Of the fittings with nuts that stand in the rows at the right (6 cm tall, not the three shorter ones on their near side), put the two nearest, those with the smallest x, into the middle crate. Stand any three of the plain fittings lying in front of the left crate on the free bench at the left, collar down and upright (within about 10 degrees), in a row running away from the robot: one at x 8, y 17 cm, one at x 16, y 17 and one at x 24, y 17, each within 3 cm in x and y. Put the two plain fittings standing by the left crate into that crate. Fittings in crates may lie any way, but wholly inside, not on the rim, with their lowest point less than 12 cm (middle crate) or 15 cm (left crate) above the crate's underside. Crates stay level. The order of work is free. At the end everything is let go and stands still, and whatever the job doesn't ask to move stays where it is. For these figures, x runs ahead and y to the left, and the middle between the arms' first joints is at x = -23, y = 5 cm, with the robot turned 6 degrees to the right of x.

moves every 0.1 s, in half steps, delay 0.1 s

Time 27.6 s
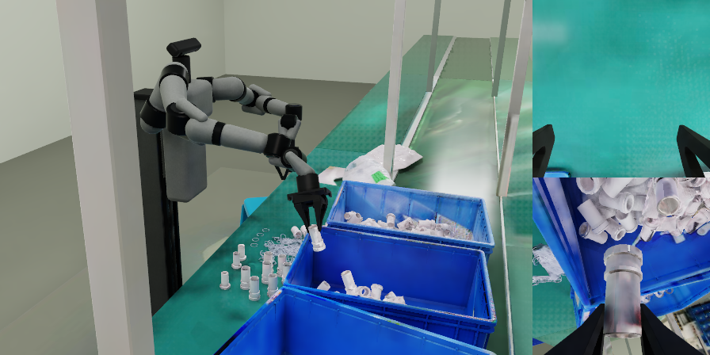C520 R533656570510580441592470476024e445600637 L522682750500600499533501594089e486625827

R535534485
R529548498501500497490
R533552490499500496490
R523544493
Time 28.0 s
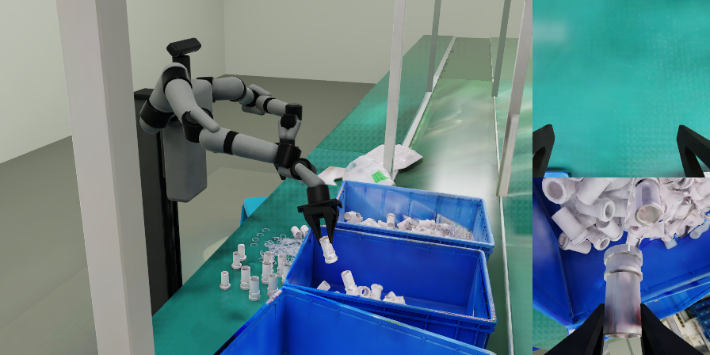C520 R539662564512579439590466474024e455605642 L522682750500600499533501594089e486625827

R518550508502498499490
R519544506499500496490
R511544502
R507536508
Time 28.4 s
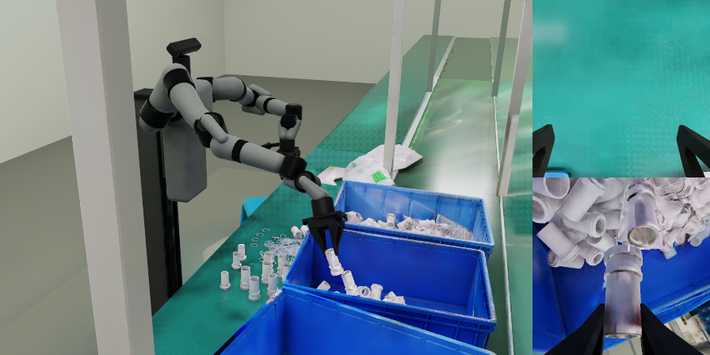C520 R541670564513578439589464473024e462610646 L522682750500600499533501594089e486625827

R506532511
R502524506499498498490
R501522504
R499520503
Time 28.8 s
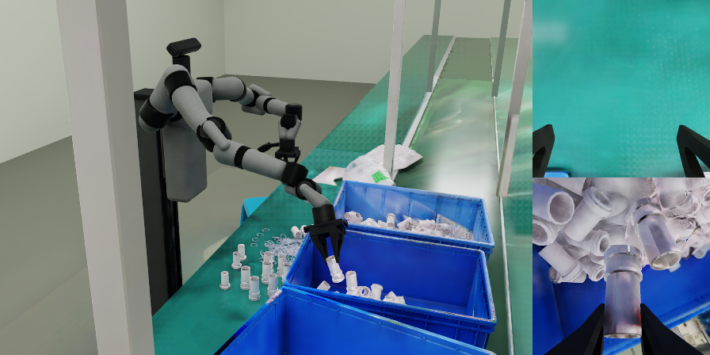C520 R542675566514579440590464474024e464614647 L522682750500600499533501594089e486625827

R499516498
R502514499
R503518503
R505518509
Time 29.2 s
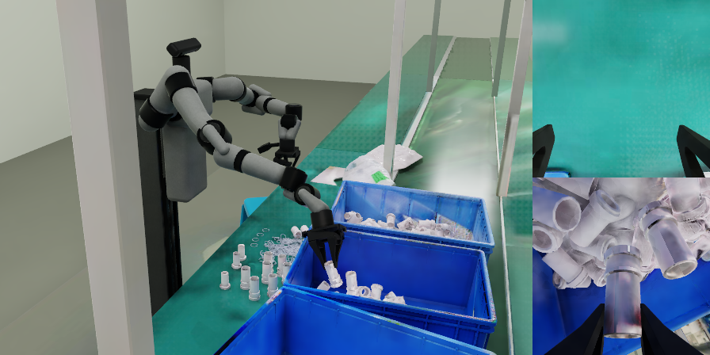C520 R541678564513579440589464473024e464616647 L522682750500600499533501594089e486625827

R507508506
R505500502
R506500504
R505498502
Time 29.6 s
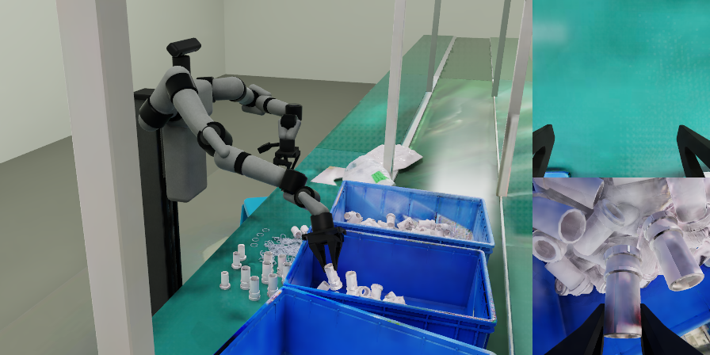C520 R541679565513579440590465474024e464617648 L522682750500600499533501594089e486625827

R504496500
R504496499
R504498499
hold
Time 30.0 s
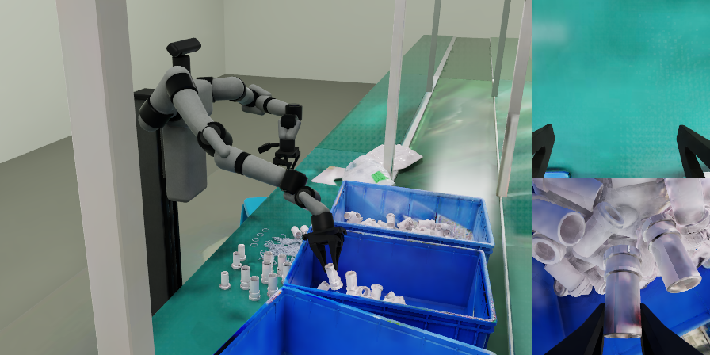C520 R541678565514578439590464474024e464617648 L522682750500600499533501594089e486625827

R501504504
R501504504
hold
R499498496
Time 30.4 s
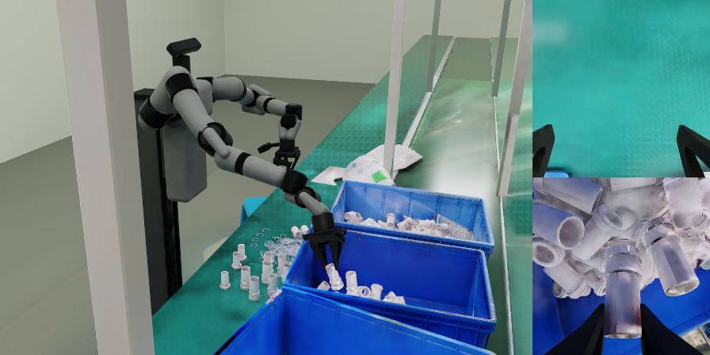C520 R542679566514579440590464474024e464617648 L522682750500600499533501594089e486625827

R499496498
hold
hold
hold
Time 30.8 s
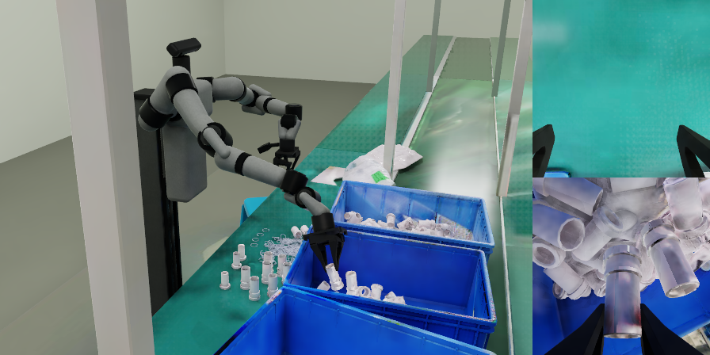C520 R542680566514579440590465475024e464617648 L522682750500600499533501594089e486625827

hold
R497500499500502500516
R499500498499502498516
R500500500500502500513
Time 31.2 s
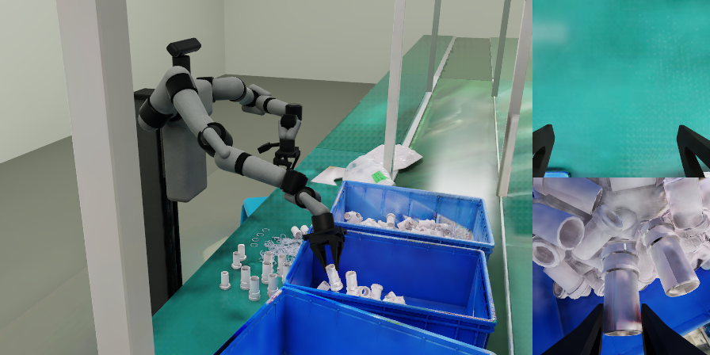C520 R542679566514578439590464474037e464617648 L522682750500600499533501594089e486625827

hold
hold
R501502504
hold
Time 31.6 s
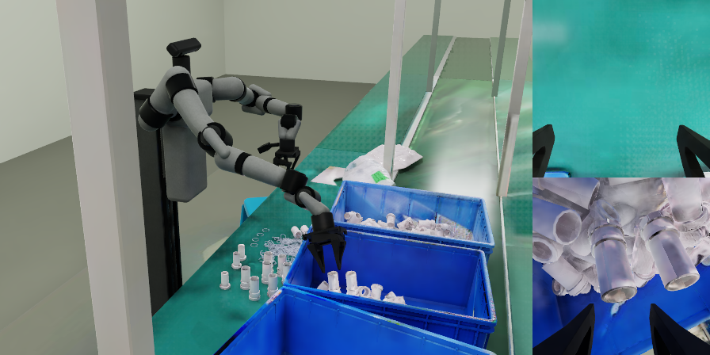C520 R542679565514578439589464473039e464617648 L522682750500600499533501594089e486625827

hold
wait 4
R500484500
R499468498
R495450498
